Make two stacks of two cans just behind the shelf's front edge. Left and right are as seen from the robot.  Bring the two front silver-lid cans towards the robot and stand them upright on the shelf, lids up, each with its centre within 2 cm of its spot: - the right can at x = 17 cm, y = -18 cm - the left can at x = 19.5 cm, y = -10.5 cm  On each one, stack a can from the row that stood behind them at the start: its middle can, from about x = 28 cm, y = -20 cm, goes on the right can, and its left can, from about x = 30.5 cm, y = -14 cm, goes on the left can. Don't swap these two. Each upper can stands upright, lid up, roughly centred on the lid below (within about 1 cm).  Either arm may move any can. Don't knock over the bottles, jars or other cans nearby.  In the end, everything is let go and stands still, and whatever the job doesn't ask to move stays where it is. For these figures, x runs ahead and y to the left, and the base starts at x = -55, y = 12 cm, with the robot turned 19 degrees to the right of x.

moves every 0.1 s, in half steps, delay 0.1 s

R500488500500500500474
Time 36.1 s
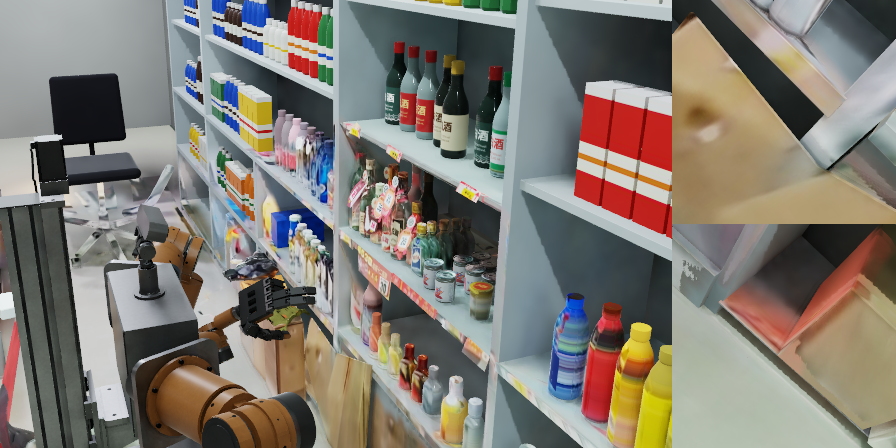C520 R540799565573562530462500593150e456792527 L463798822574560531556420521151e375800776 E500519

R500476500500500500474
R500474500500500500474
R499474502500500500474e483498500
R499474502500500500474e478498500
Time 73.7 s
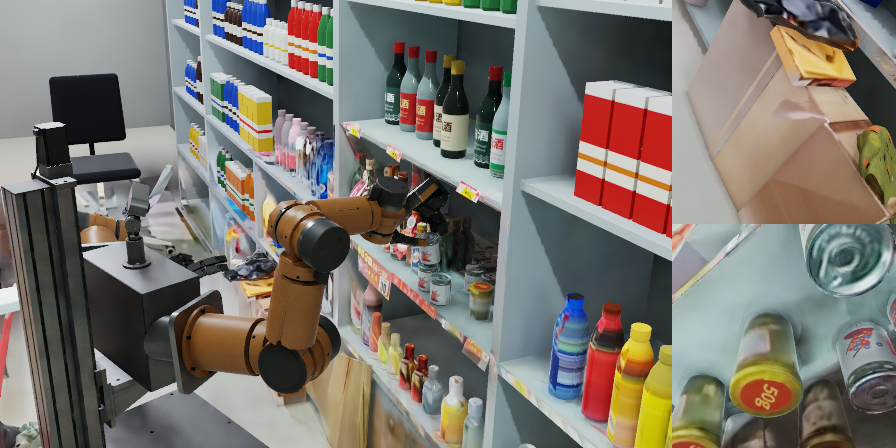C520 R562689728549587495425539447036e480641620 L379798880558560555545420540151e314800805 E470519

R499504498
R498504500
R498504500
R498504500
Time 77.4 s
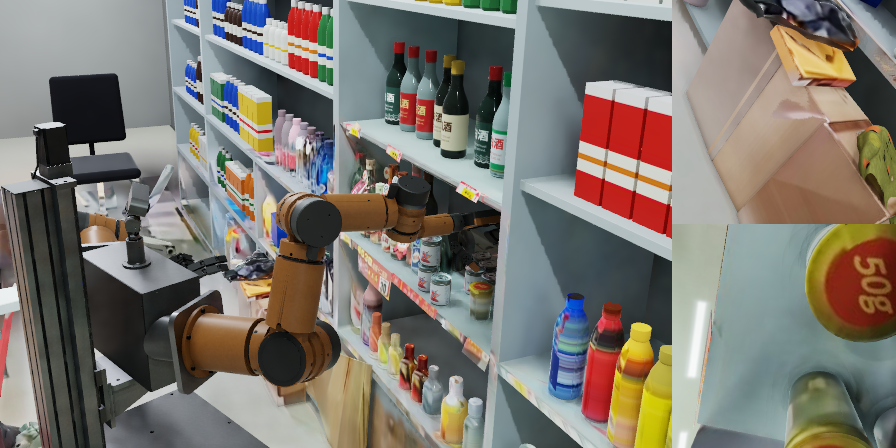C520 R602695704518597483403520512105e482643644 L379798880558560555545420540151e314800805 E470519

R527476533480520487500e510514560
R516480539486522490500e509518566
R507484541486522490500e512522562
R498492543490520491500e514524561
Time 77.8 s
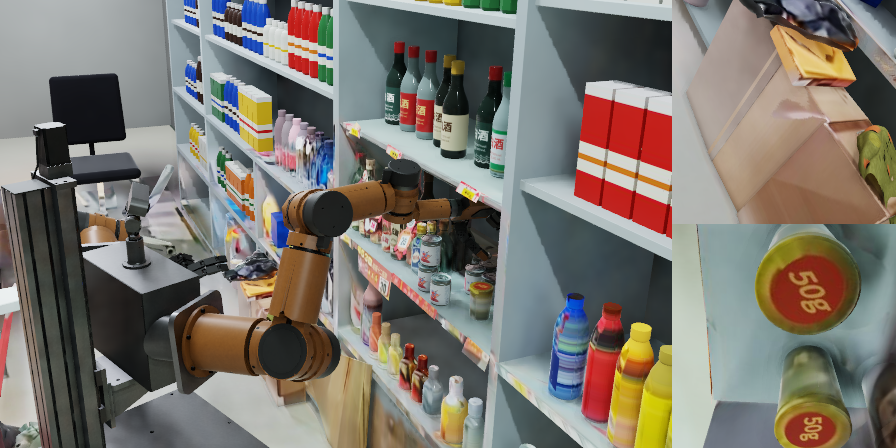C520 R606690711522592467408531526105e485647657 L379798880558560555545420540151e314800805 E470519

R490500543489520495500e515526559
R480508541490522498500e515530559
R473516537494520499500e512530554
R470524532495518503500e511530548
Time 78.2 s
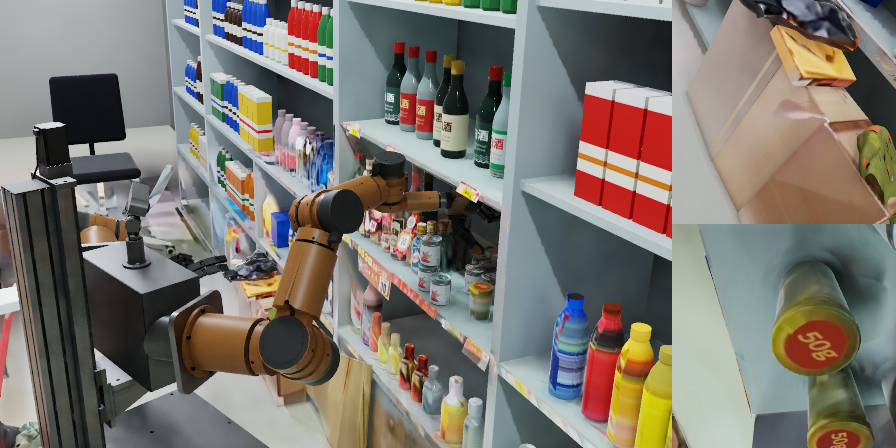C520 R601692720516588456415535540105e488654670 L379798880558560555545420540151e314800805 E470519

R467528525497518503500e512530544
R468528521497516503500e510528537
R469528517499514506500e509526533
R473526512501512506500e507520524
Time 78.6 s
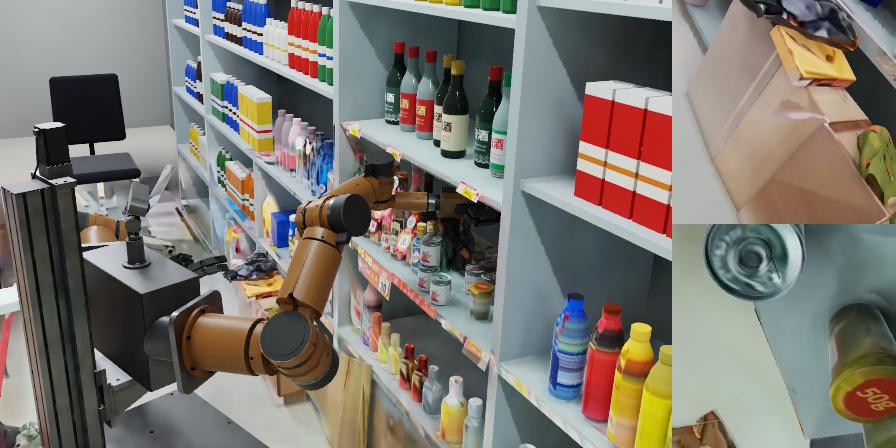C520 R594697723507588454420533550105e490659678 L379798880558560555545420540151e314800805 E470519

R479520509499508504500e504514517
R488512505e502508509
R496504501e500502502
hold
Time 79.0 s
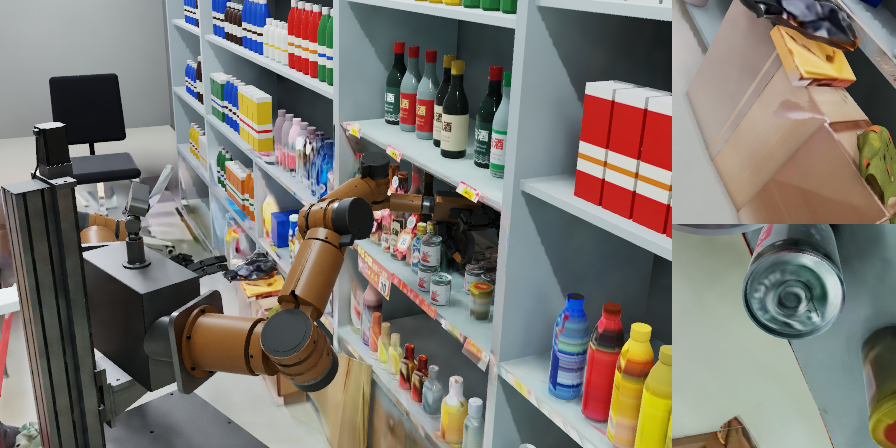C520 R592700724505588453421532552105e491661680 L379798880558560555545420540151e314800805 E470519

hold
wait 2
R499504504500500502479
R497508505500500502479
R500516502500500500488
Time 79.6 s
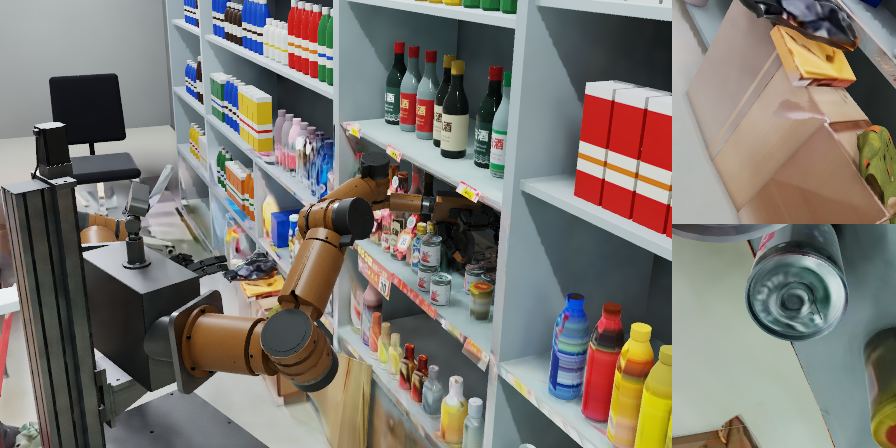C520 R592700725504588453420532552084e491662681 L379798880558560555545420540151e314800805 E470519

R500522500500500500489
R500522500
R500522500
R500518500
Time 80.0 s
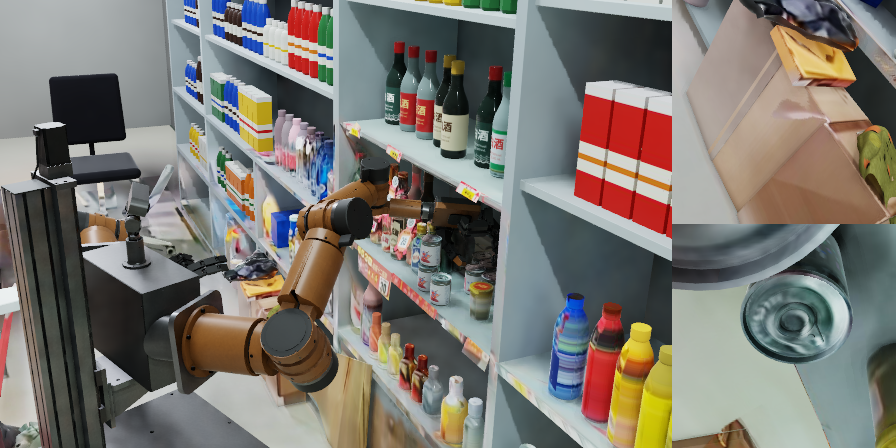C520 R592705725504588453420531552074e490662681 L379798880558560555545420540151e314800805 E470519

R500514500
R500514498
R500512498
R500506500500500500460
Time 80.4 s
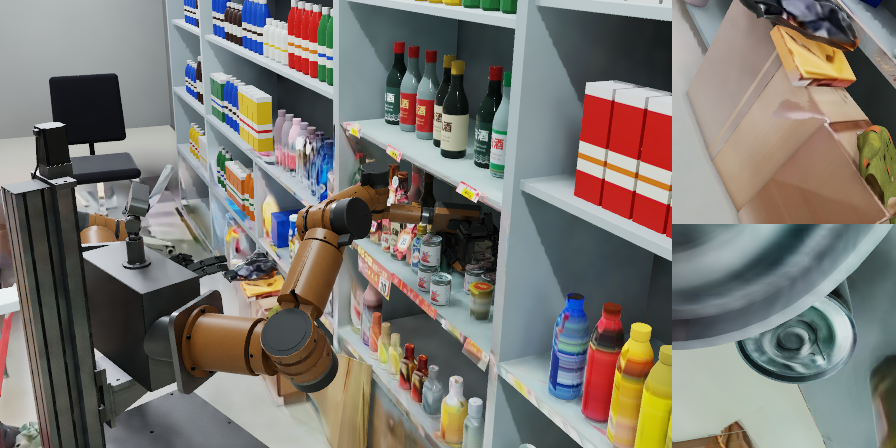C520 R592708725504588453420531552058e490663682 L379798880558560555545420540151e314800805 E470519

R500502500500500500460
R500500500500500500495
hold
hold
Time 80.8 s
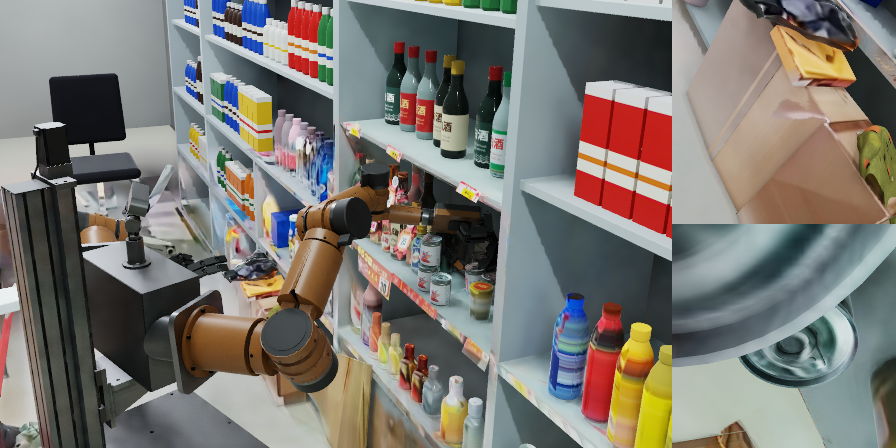C520 R592708725504588453420531552036e490663682 L379798880558560555545420540151e314800805 E470519

hold
hold
R498488500
R498478501500502500500
R495476503500504500500
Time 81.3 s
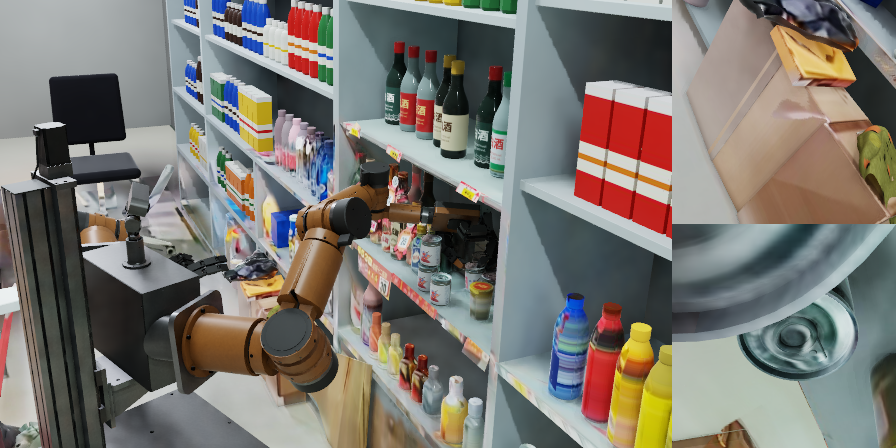C520 R591706725504588453421532552036e490663682 L379798880558560555545420540151e314800805 E470519

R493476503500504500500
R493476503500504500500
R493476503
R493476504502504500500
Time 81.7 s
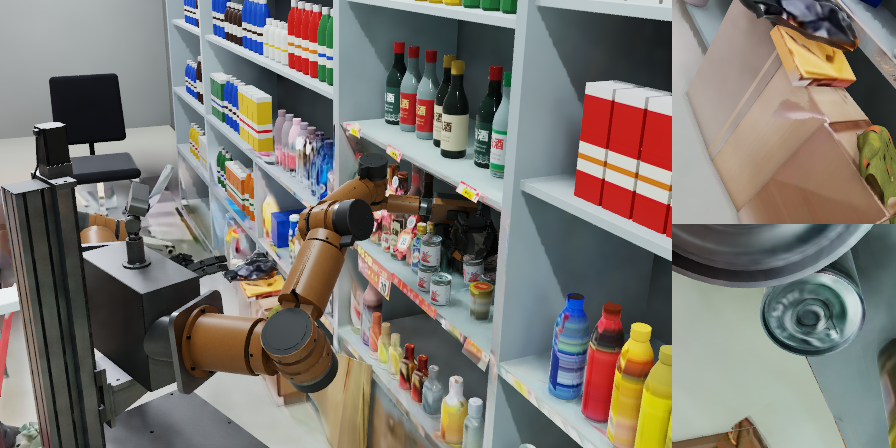C520 R590700725503588452422532554034e491664683 L379798880558560555545420540151e314800805 E470519

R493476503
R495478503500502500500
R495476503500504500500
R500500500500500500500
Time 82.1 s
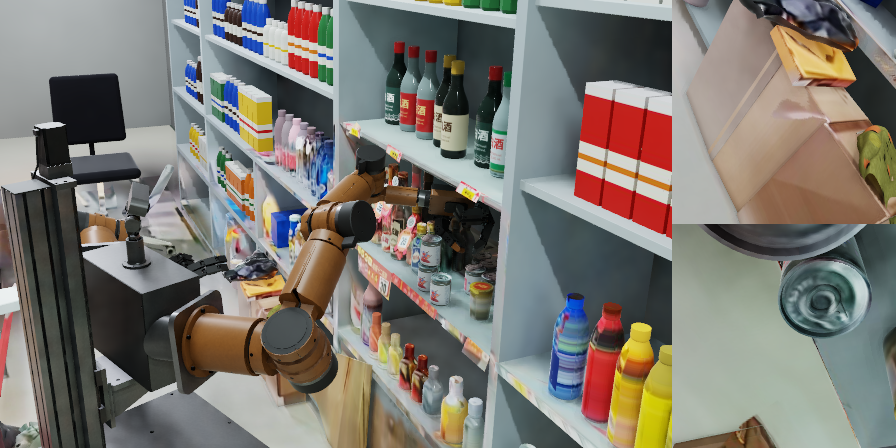C520 R588695726501588452424532557034e493665683 L379798880558560555545420540151e314800805 E470519

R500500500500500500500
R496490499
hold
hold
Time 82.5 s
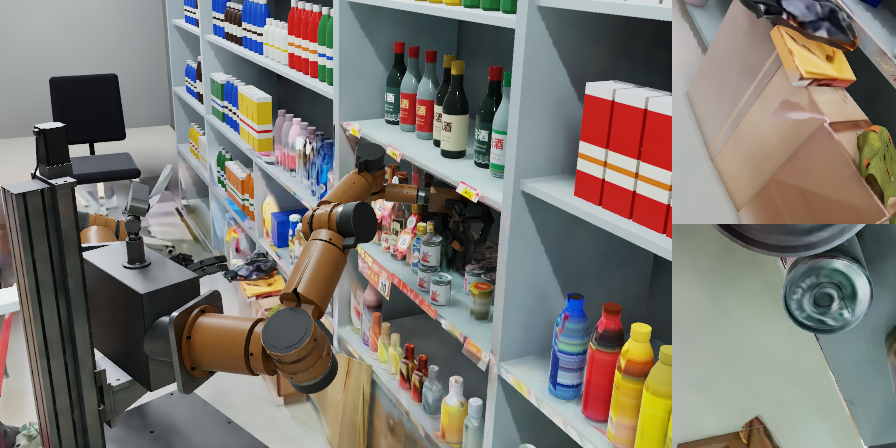C520 R588695726501588452424532557034e493665684 L379798880558560555545420540151e314800805 E470519

hold
R502508499500498500521
R504514499500498500521
R503514497500498500521
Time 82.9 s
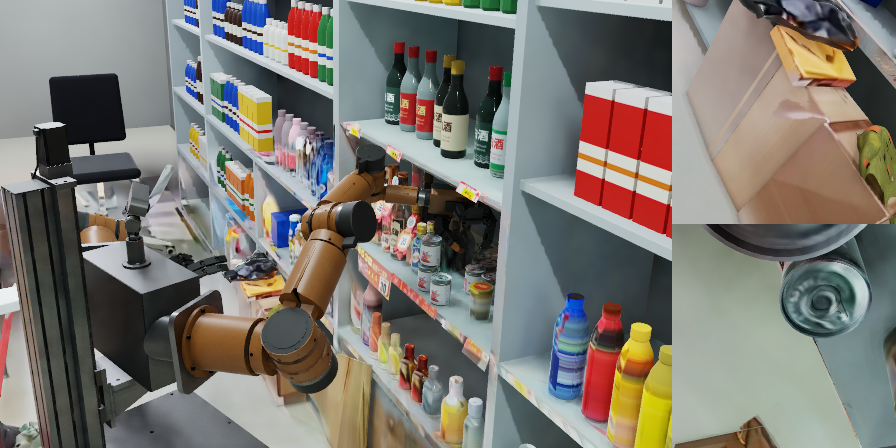C520 R589696726501588453423531556056e492664683 L379798880558560555545420540151e314800805 E470519

R505518497500496500515
R507518496500494502500
R507518496500492502500
R507520496500494500500
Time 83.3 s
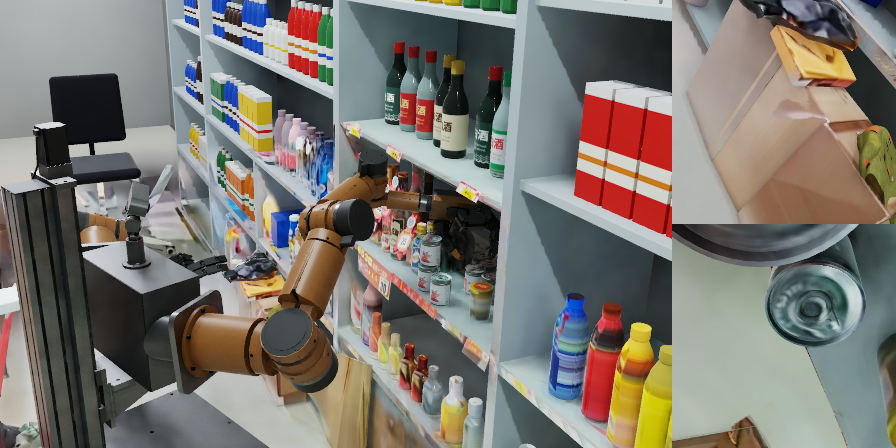C520 R590701725503588453420531552071e491662681 L379798880558560555545420540151e314800805 E470519

R505520495500496500500
R505520495500496500500
R505522497500496500500
R502518499
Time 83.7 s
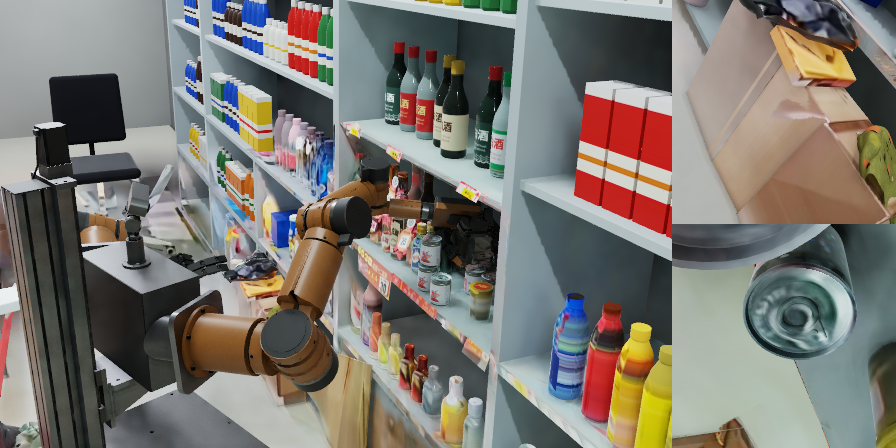C520 R591705724505588453419530550072e490661680 L379798880558560555545420540151e314800805 E470519

R500512498
R500512498
R500512498
R500506500500498500463
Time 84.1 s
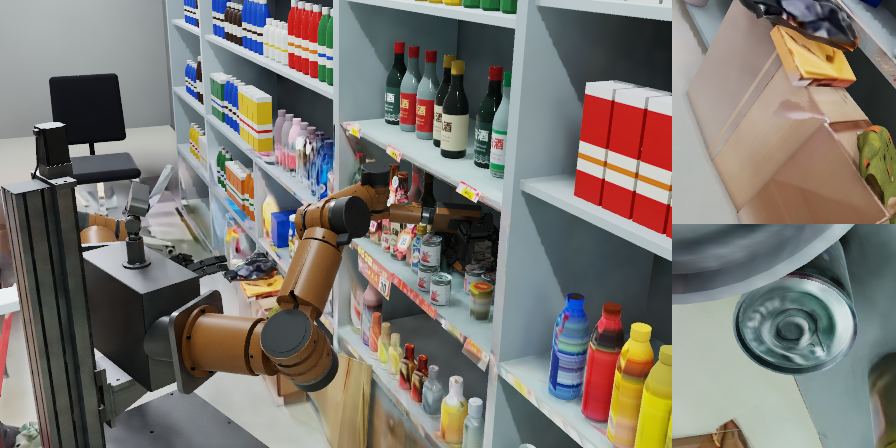C520 R591708724505588453419530550072e489661680 L379798880558560555545420540151e314800805 E470519

R500500500500498500463
R500500500500500500494
hold
hold
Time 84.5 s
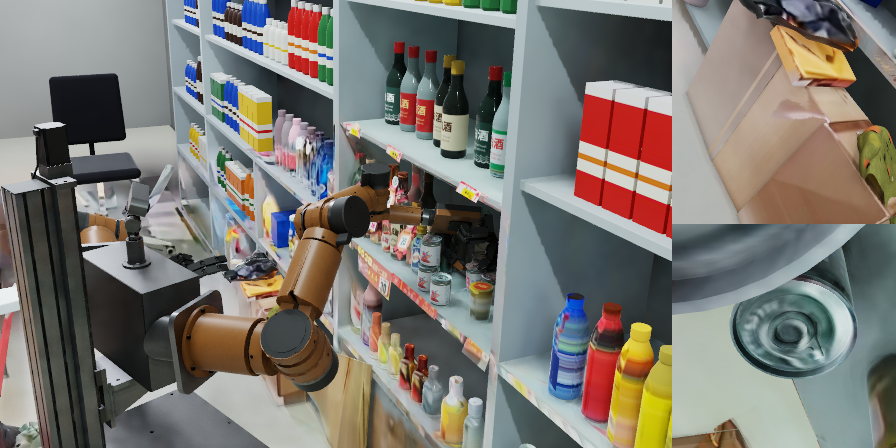C520 R591708724505588453418530549035e489661680 L379798880558560555545420540151e314800805 E470519

hold
hold
R498490500
R498480501
R495478503500504500500
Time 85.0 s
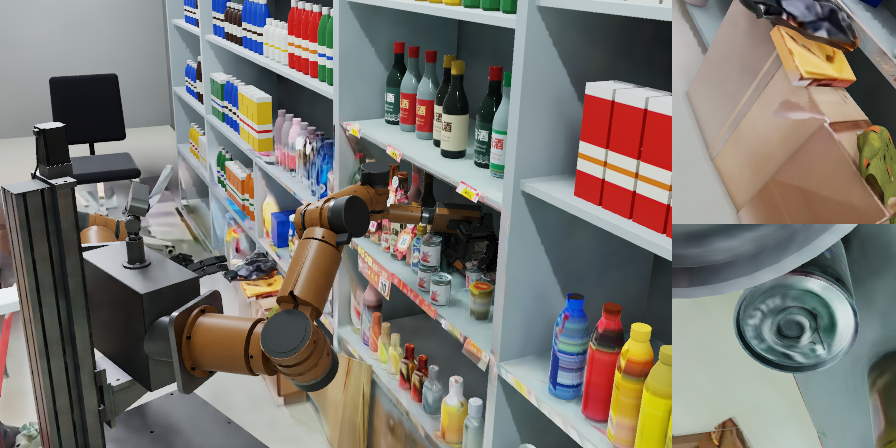C520 R591706724505588453419531550035e489661680 L379798880558560555545420540151e314800805 E470519

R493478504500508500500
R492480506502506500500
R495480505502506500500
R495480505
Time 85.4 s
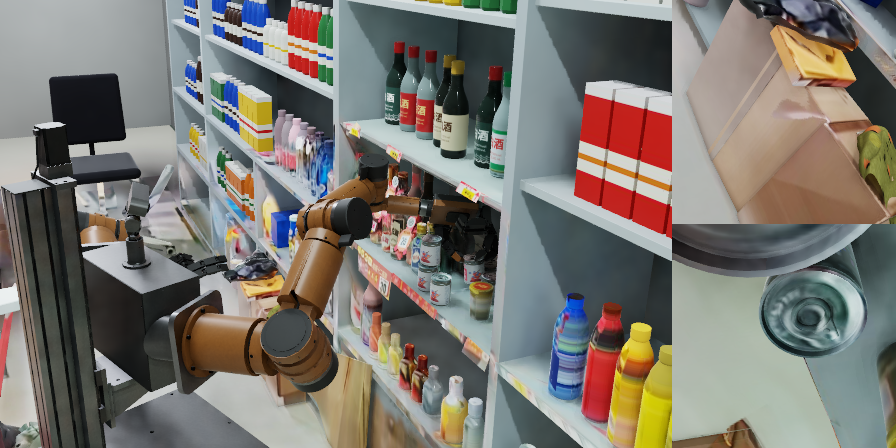C520 R589701725502588453421530554035e491662681 L379798880558560555545420540151e314800805 E470519

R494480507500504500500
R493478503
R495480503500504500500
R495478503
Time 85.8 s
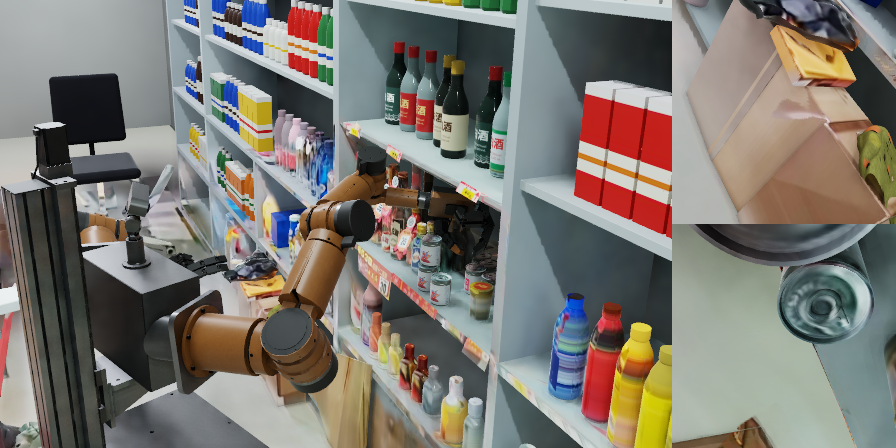C520 R588696726501588453423531556034e492664683 L379798880558560555545420540151e314800805 E470519

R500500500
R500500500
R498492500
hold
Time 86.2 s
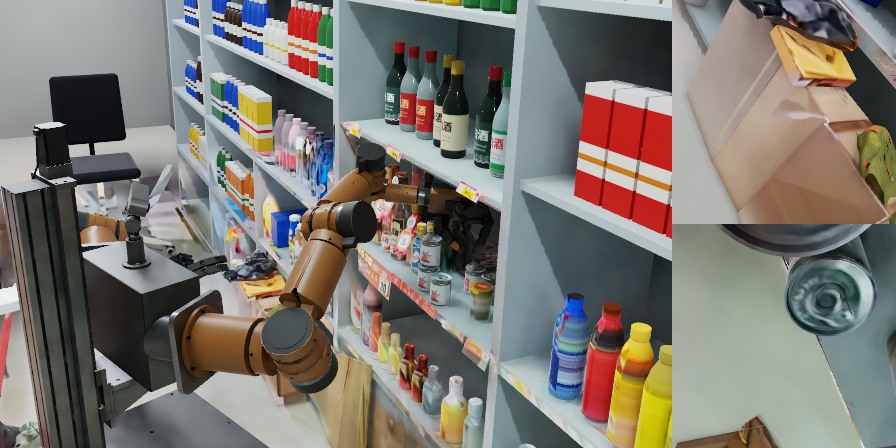C520 R588695726501588453423531556034e493664683 L379798880558560555545420540151e314800805 E470519

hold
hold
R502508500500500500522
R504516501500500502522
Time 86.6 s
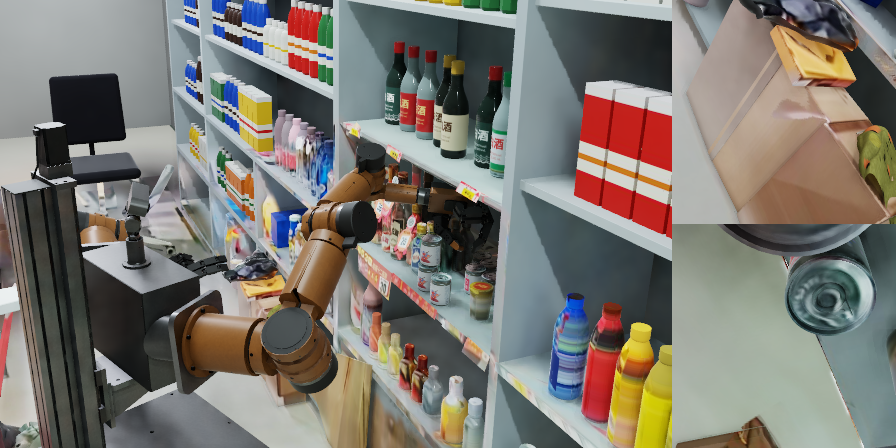C520 R588696726500588453423530556053e493664683 L379798880558560555545420540151e314800805 E470519

R506518499500498502520
R507518497500498500514
R507516496500498502500
R509514498
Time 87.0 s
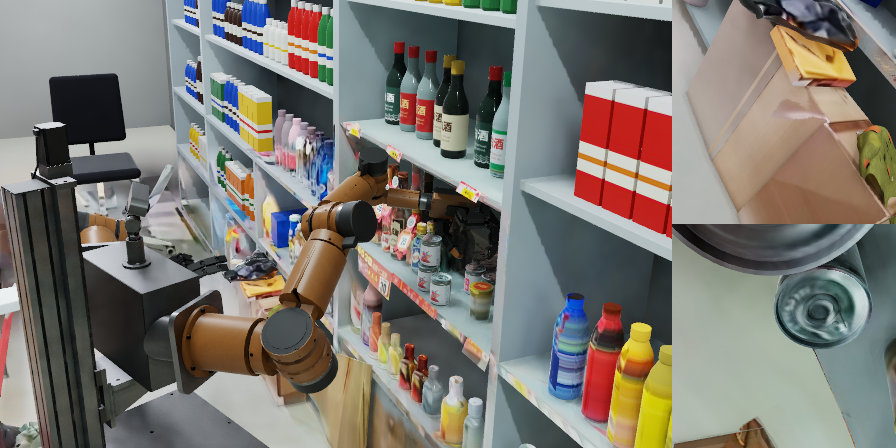C520 R590700725500588453422529555071e493664683 L379798880558560555545420540151e314800805 E470519

R507512497
R504512499500498502500
R504512499
R504512499
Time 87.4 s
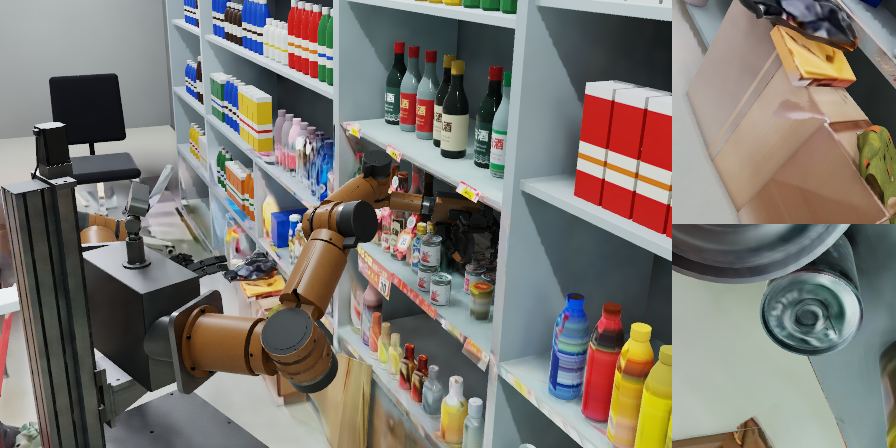C520 R591702725500588453421528554071e493664682 L379798880558560555545420540151e314800805 E470519

R504510499
R502508499500498500500
R502508499
R502508499
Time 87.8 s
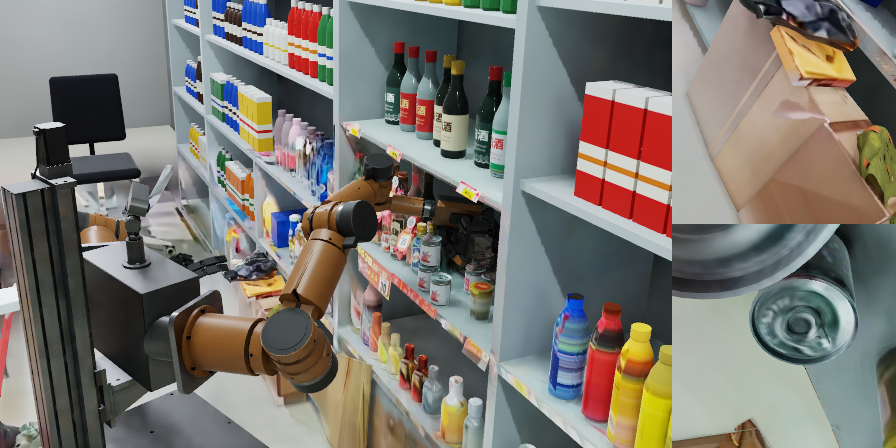C520 R591705725500588453420528553071e493664682 L379798880558560555545420540151e314800805 E470519

R502506500
R500506500
R500506500
hold
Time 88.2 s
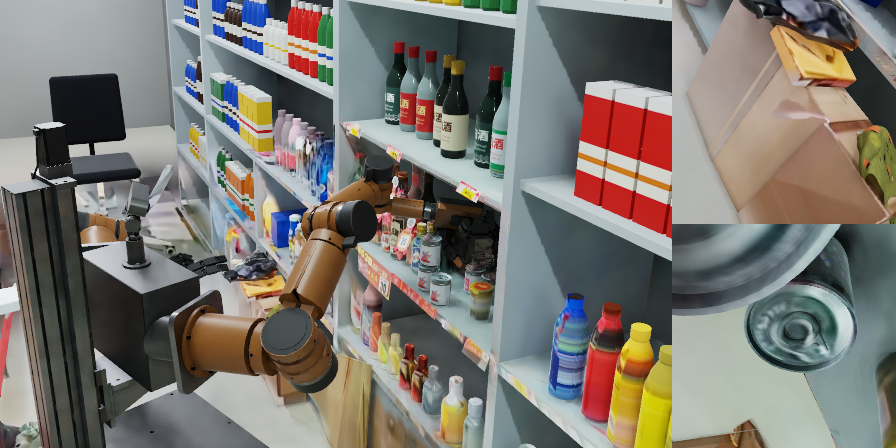C520 R592706725500588453420528553071e493664682 L379798880558560555545420540151e314800805 E470519

R500502500
R500504498
R502506499
R502504500
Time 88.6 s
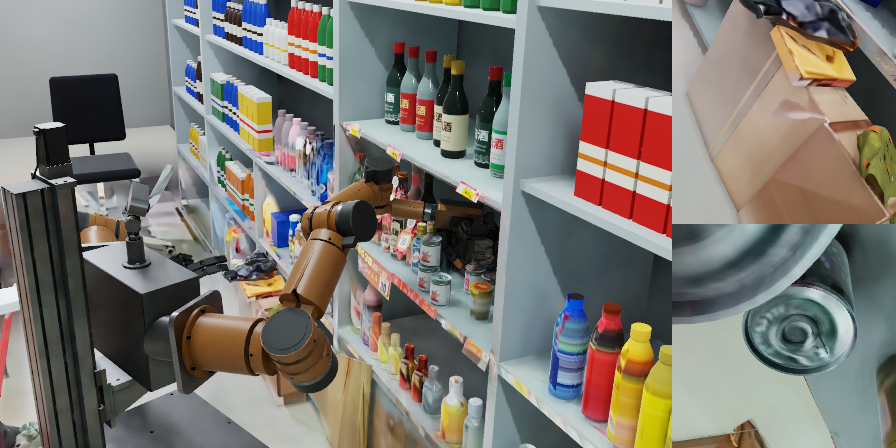C520 R592707725500588453420528553071e493664682 L379798880558560555545420540151e314800805 E470519

R500504500501500502500
hold
R500504500
R500504500
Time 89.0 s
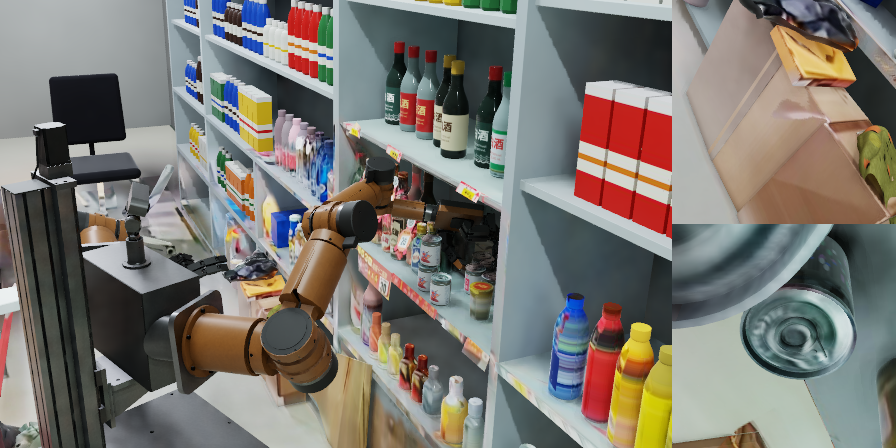C520 R592708725499589454420527554071e493664682 L379798880558560555545420540151e314800805 E470519

R500504500
R500506500
R500504500
R500502500
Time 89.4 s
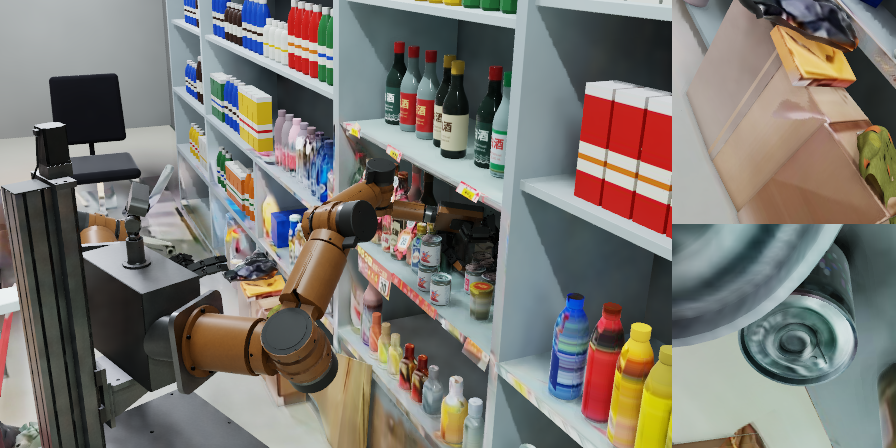C520 R592708725499589454420527554071e493664682 L379798880558560555545420540151e314800805 E470519

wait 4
R500502498
R501502496499500498500
R500500498499500498463
R500502500500498500463
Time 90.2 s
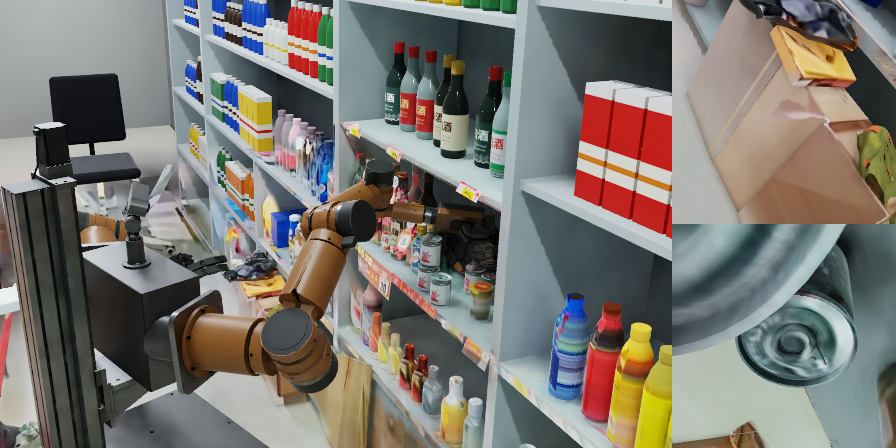C520 R592709725500588453420528553037e493664682 L379798880558560555545420540151e314800805 E470519

R500502500500500500494
hold
hold
hold
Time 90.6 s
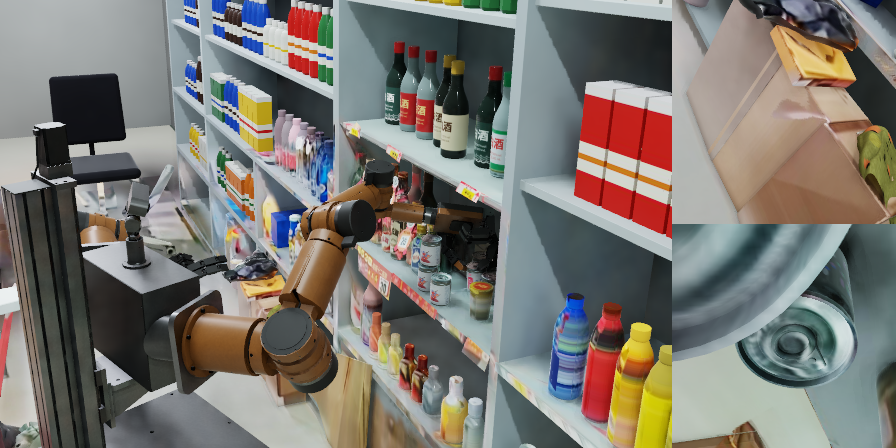C520 R592709725500588453420528553035e492663682 L379798880558560555545420540151e314800805 E470519

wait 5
R496488499
R490478498501500502500
R494486501
R498486501500502500500
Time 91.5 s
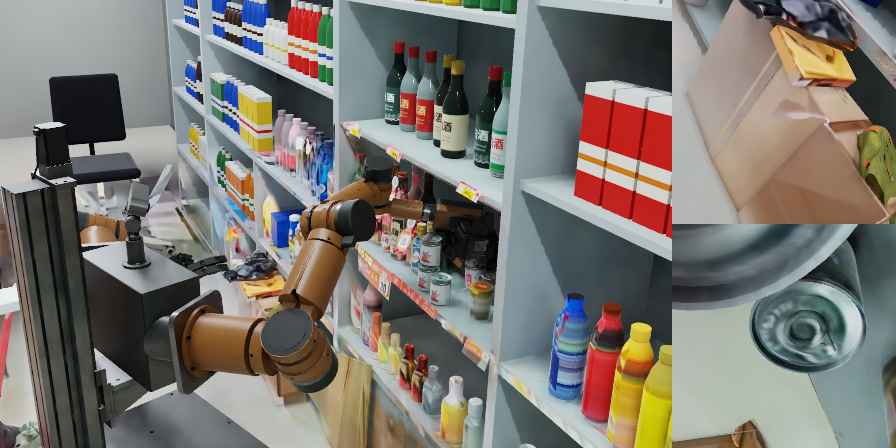C520 R591706724499589454420527553035e493663682 L379798880558560555545420540151e314800805 E470519

R496478499
R496476501502504500500
R496474501
R496476501500504500500
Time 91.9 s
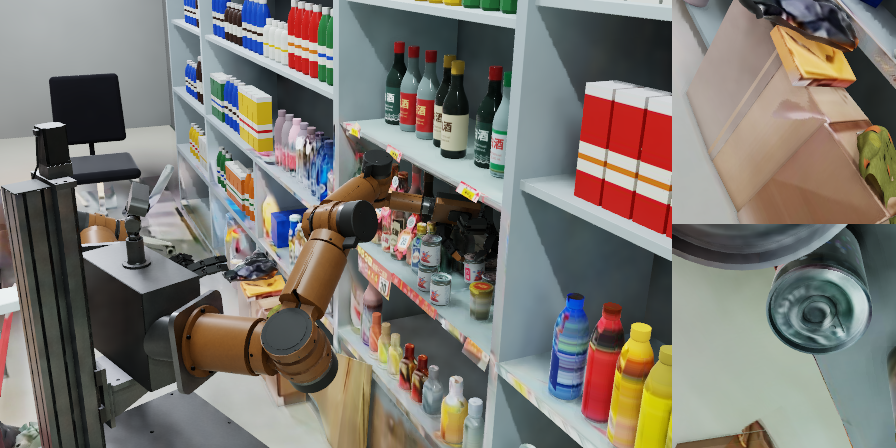C520 R590701724498589454421527555035e494663682 L379798880558560555545420540151e314800805 E470519

R496476499
R496476501500502500500
R496476501500504500500
R496476501
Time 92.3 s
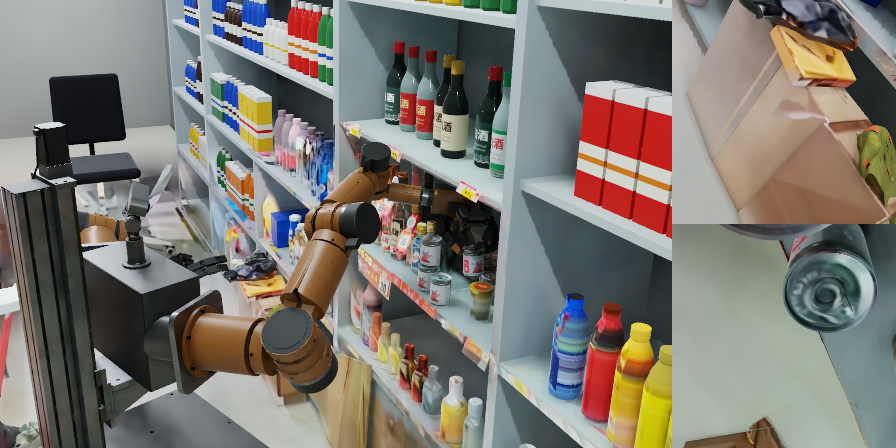C520 R588695724496588453423527558035e495664682 L379798880558560555545420540151e314800805 E470519

R496476499
R496478493502502500500
R495480488
R497490493
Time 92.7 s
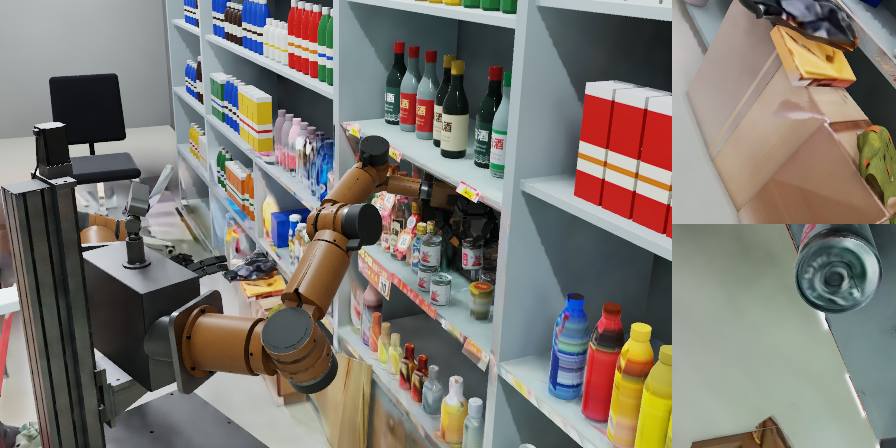C520 R587690723496589454424527559035e496664682 L379798880558560555545420540151e314800805 E470519

hold
hold
hold
R496496491
R490494481499502498500
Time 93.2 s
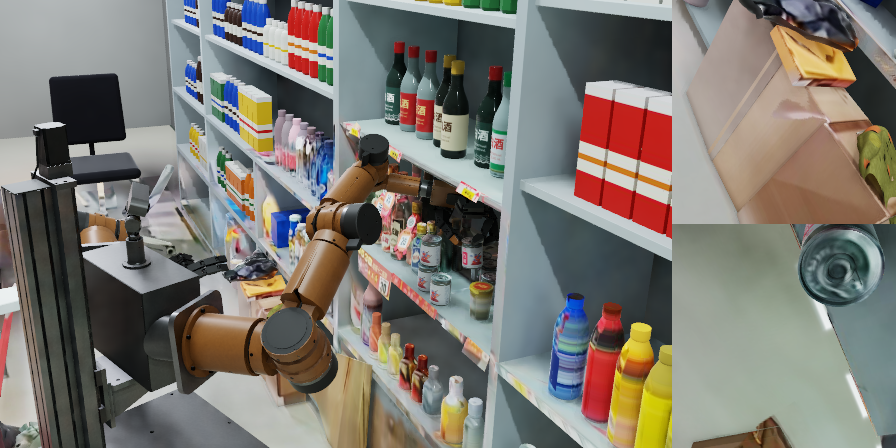C520 R587690721496589454424527559035e494662681 L379798880558560555545420540151e314800805 E470519

R491496477
R493498476
R492498473500498500500
R491498475
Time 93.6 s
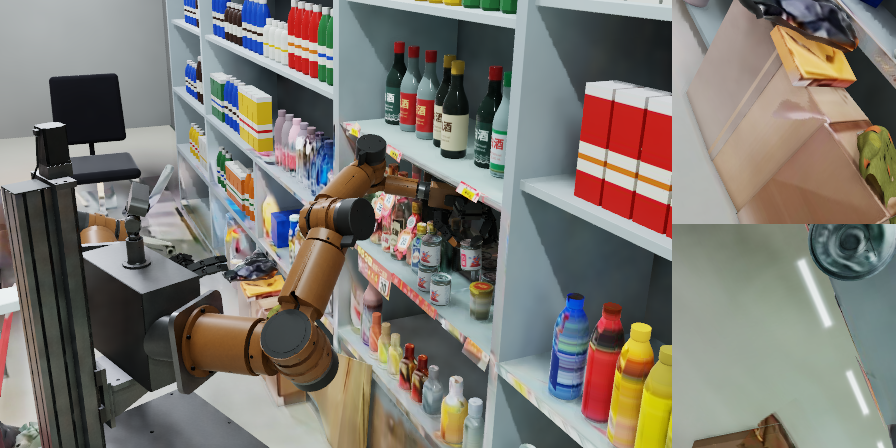C520 R585690717496588454424528559035e491658677 L379798880558560555545420540151e314800805 E470519

R491498475
R494498474500498500500
R496498474500494500500
R494500474
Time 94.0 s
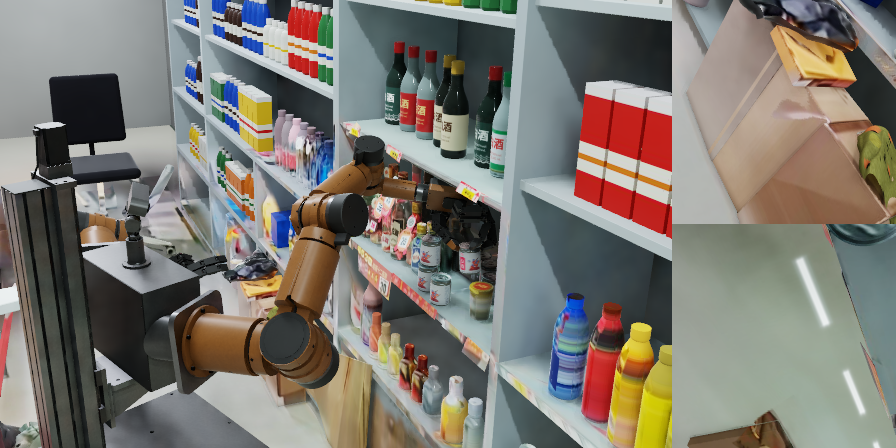C520 R584689711498588453423528557035e486653670 L379798880558560555545420540151e314800805 E470519

R491498475500492500500
R491498477500488500500
R484498480500484500500
R481496483500478500500
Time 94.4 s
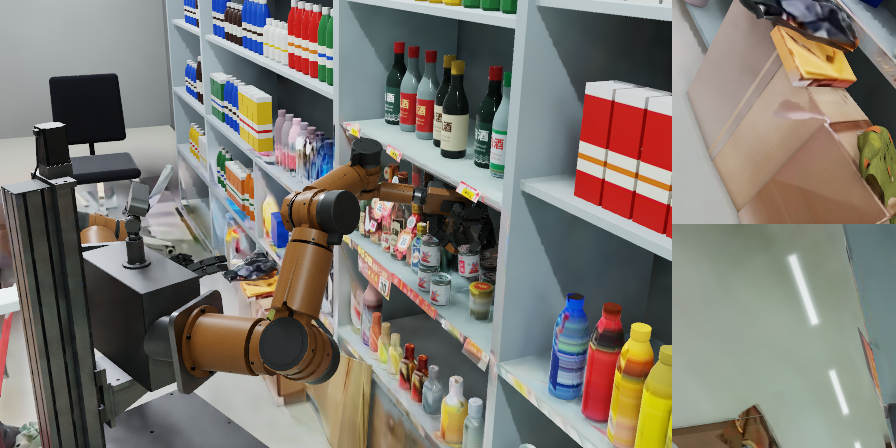C520 R582689706502588453418528549035e481648661 L379798880558560555545420540151e314800805 E470519

R478496491500476502500
R474498498500474502500
R484498498500486500500
R486498499500490500500
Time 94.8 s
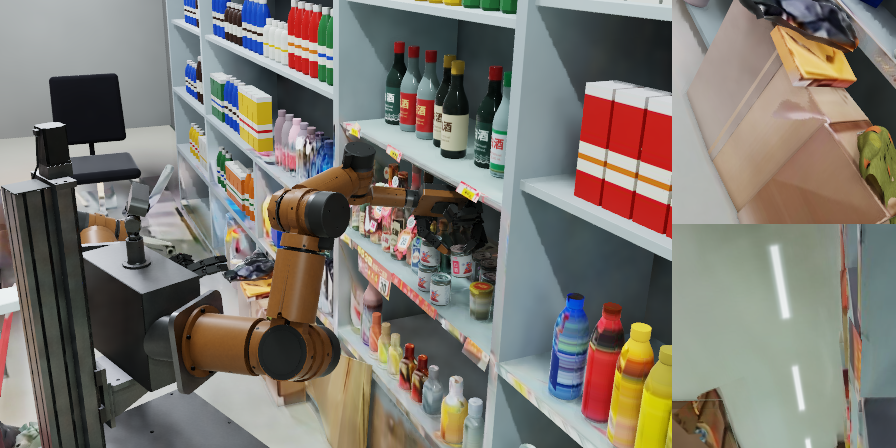C520 R577689705509588454411527536035e476643649 L379798880558560555545420540151e314800805 E470519

R481500504500482500500
R485498503500486500500
R487498501500488500500
R485500503500486500500
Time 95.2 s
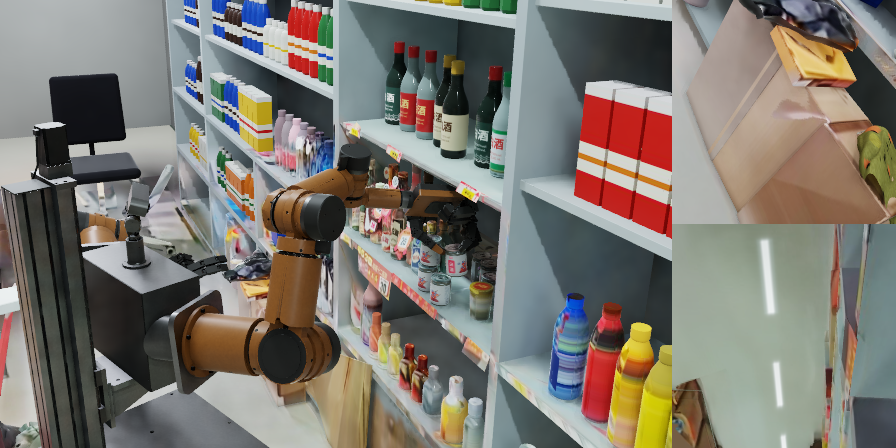C520 R574689706515588455407528524035e474642642 L379798880558560555545420540151e314800805 E470519

R485500503500486500500
R491500502500492500500
R491500502502494500500
R489502504500490500500
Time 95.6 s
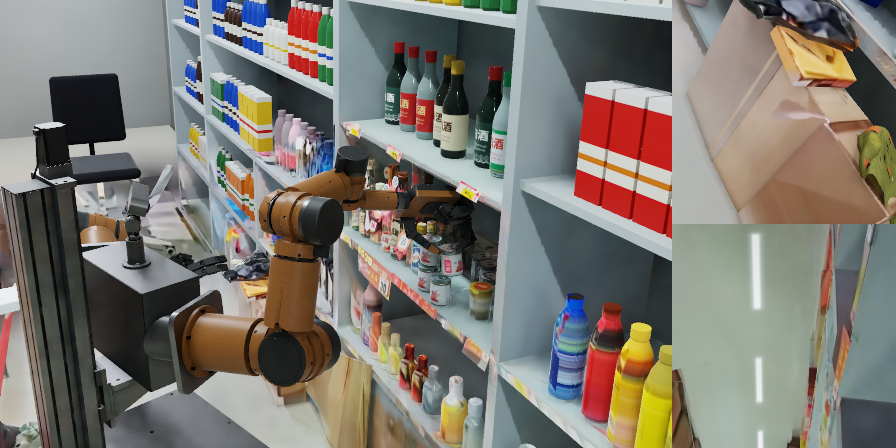C520 R571689707518588457405528517035e473641637 L379798880558560555545420540151e314800805 E470519

R489500502500490500500
R491500502500492500500
R491502502500494500500
R496500501
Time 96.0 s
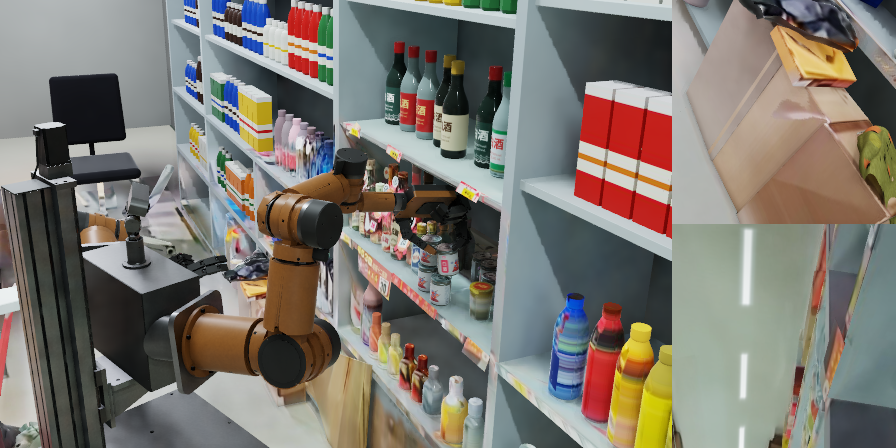C520 R569689707521588458405528511035e472641633 L379798880558560555545420540151e314800805 E470519

R496500501500496500500
R493502503500494500500
R494502501500494500500
R496502501
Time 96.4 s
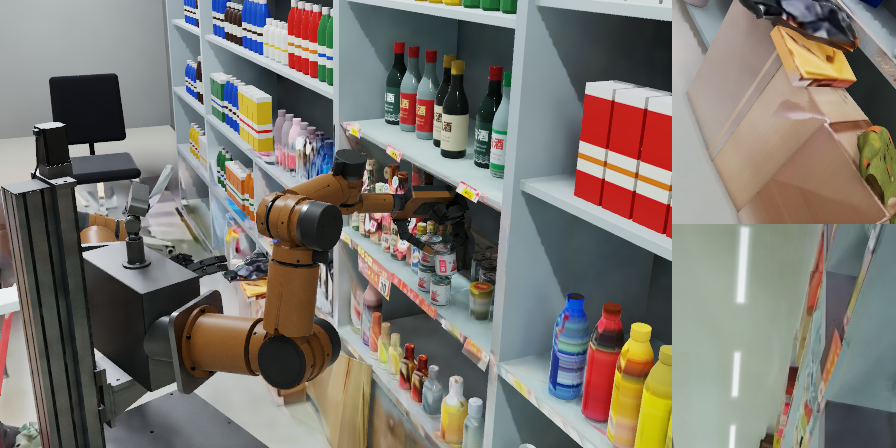C520 R568689708522588459404528508035e472641631 L379798880558560555545420540151e314800805 E470519

R496502501500496500500
R496502501
R496500501500496500500
R496500501
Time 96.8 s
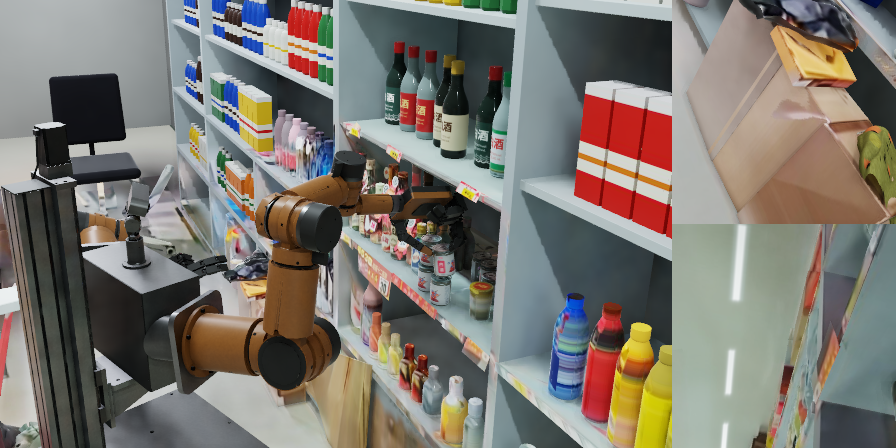C520 R567689708523588459404528505035e472641630 L379798880558560555545420540151e314800805 E470519

R496502501500498500500
R498502501500496500500
R498504501
R498504501
